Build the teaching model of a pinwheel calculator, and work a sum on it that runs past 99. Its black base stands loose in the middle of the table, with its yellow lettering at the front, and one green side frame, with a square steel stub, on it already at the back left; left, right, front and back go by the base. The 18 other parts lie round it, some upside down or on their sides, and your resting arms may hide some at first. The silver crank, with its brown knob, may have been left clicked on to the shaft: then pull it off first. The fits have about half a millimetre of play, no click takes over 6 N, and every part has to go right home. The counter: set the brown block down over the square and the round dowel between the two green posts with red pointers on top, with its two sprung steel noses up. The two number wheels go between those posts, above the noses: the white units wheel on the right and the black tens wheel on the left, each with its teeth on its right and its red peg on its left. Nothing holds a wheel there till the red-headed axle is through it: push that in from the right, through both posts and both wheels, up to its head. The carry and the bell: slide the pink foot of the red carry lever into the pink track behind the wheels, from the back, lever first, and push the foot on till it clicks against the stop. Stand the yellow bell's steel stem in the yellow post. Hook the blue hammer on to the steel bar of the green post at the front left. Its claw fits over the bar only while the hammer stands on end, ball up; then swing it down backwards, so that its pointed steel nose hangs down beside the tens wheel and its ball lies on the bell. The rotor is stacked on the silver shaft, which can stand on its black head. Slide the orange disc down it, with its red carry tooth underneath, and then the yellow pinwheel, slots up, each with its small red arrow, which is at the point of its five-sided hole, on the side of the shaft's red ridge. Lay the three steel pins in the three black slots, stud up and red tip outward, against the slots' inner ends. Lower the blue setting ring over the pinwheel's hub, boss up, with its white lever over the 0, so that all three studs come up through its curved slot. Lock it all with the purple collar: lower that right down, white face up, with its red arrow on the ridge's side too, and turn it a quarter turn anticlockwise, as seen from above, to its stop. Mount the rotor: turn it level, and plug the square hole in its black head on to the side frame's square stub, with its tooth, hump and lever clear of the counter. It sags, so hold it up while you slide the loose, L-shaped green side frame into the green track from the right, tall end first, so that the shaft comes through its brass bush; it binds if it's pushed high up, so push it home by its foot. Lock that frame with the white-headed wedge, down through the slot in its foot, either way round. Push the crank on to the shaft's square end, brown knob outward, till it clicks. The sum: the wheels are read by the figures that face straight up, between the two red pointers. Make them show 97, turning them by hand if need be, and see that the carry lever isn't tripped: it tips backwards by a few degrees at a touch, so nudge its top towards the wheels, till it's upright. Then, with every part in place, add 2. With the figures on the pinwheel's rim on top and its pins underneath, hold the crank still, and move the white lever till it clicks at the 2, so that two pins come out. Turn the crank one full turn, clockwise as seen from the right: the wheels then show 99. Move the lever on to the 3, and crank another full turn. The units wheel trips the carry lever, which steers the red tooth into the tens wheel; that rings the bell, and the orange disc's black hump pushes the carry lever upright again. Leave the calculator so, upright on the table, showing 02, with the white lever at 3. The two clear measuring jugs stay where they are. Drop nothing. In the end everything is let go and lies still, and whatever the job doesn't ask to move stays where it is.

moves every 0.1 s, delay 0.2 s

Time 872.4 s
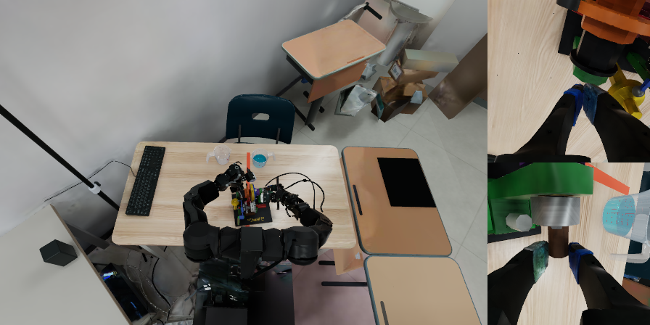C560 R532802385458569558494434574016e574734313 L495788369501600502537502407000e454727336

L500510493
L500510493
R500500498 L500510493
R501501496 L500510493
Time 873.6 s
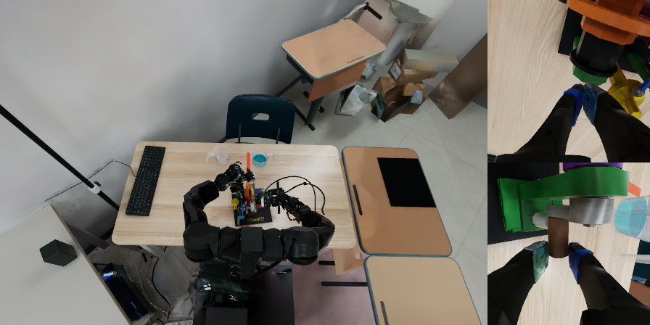C560 R532803380458571556492435576016e576734311 L495788369501600502537502407000e454727336

R500498495 L500510493
R500498495 L500510493
R500498496 L500510493
R501498496 L500510493
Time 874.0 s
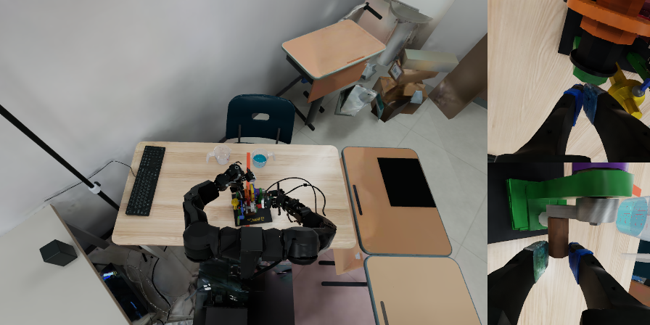C560 R533803378458571556492435576016e577734310 L495788369501600502537502407000e454727336

R500497495 L500510493
R500497495 L500510493
R500496496 L500510493
R500496496 L500510493
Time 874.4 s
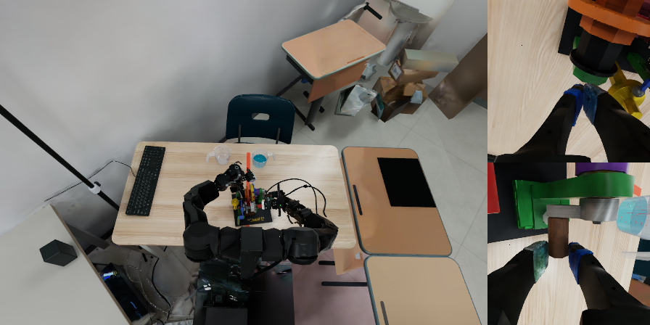C560 R533802376458571557492435576016e579733308 L495788369501600502537502407000e454727336

R500496496 L500510493
R500496496 L500510493
R500495497 L500510493
R500495497 L500510493
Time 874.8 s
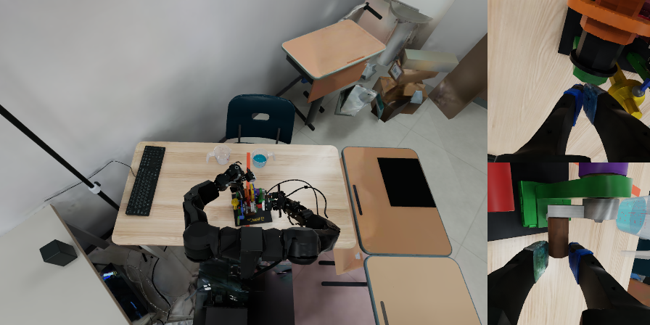C560 R533801375458571557492435576016e580733307 L495788369501600502537502407000e454727336

R500497498 L500510493
R499498500 L500510493
L500510493
L500510493
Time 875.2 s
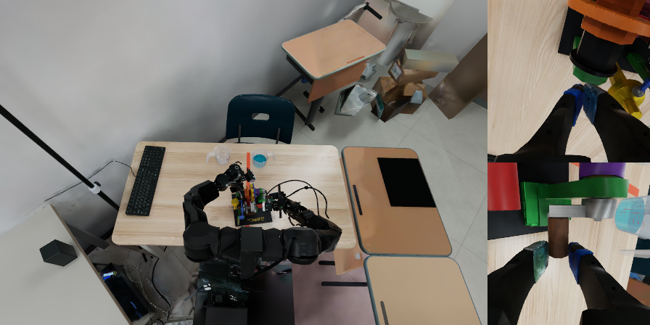C560 R533800374458571557492435575016e581732306 L495788369501600502537502407000e454727336

L500510493
L500510493
L500510493
L500510493
R500497499 L500510493
R500495499 L500510493
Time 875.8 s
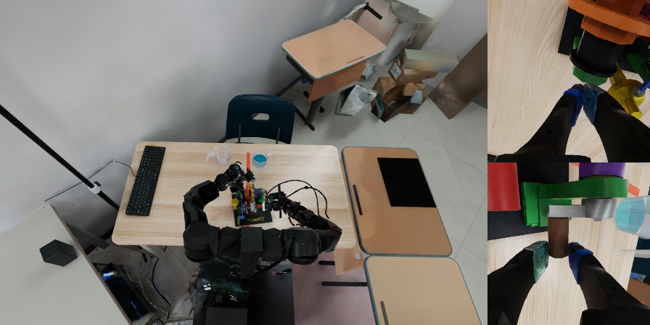C560 R533800374458571557492435576016e581732306 L495788369501600502537502407000e454727336

R500495499 L500510493
R500495499 L500510493
R500494499 L500510493
R500494499 L500510493
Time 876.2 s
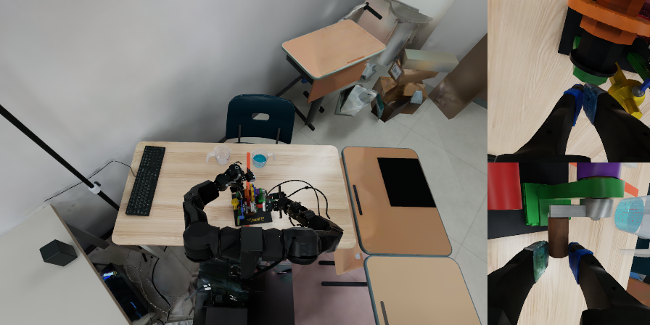C560 R534799373458571556492435576016e582731306 L495788369501600502537502407000e454727336

R499494500 L500510493
R499494500 L500510493
R499494501 L500510493
R499494501 L500510493
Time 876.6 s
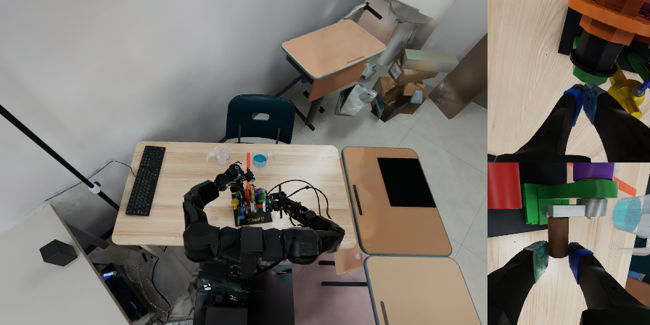C560 R534797372458571556492435576016e583730305 L495788369501600502537502407000e454727336

R499493501 L500510493
R499492502 L500510493
R499492502 L500510493
R499493503 L500510493
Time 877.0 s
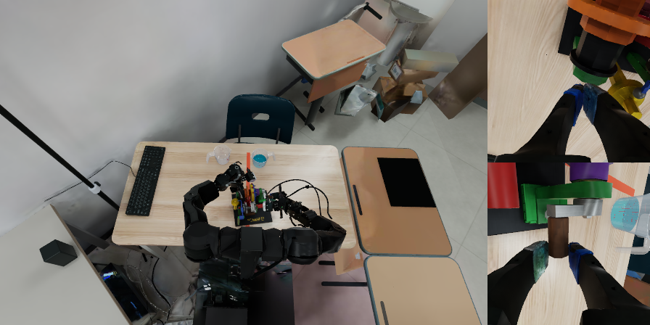C560 R534796372459572556492436576016e584730305 L495788369501600502537502407000e454727336

R499492504 L500510493
R499492504 L500510493
R499491505 L500510493
R499492505 L500510493
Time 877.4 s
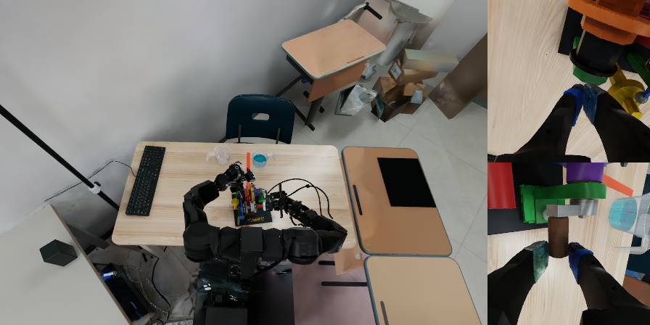C560 R534794372459572556492436576016e585729304 L495788369501600502537502407000e454727336

R499491506 L500510493
R499491507 L500510493
R499493506 L500510493
R499494505 L500510493
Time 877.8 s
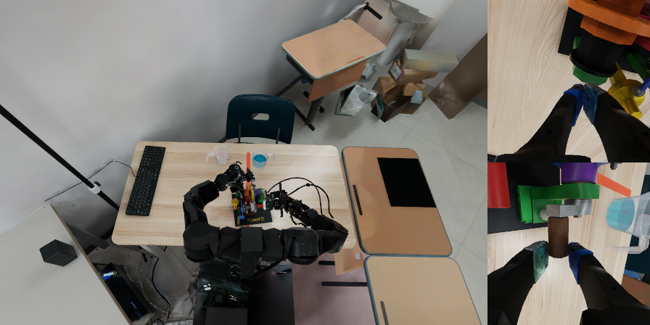C560 R534793372458572555492436577016e585728305 L495788369501600502537502407000e454727336

R499495505 L500510493
R499495505 L500510493
R499495505 L500510493
R499495505 L500510493
R499495505 L500510493
